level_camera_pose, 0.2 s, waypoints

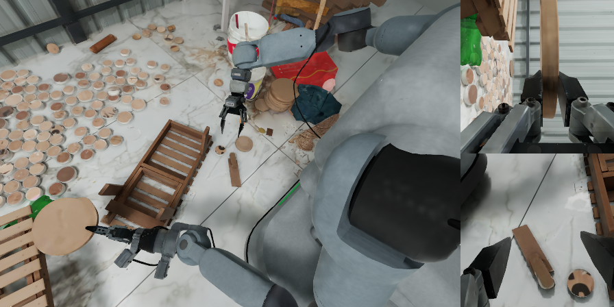R 94 732 474, -10 65 -75, -94 18 29, 67. L -308 681 94, -99 0 15, 0 -100 0, 13. Camera 933, 11 88 46, 99 -13 0
R524683369490565425406518529067 L423670273401500515500400500013

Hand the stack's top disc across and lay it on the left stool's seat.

R527694366500579439401507510067 L415672259400500499500400500000
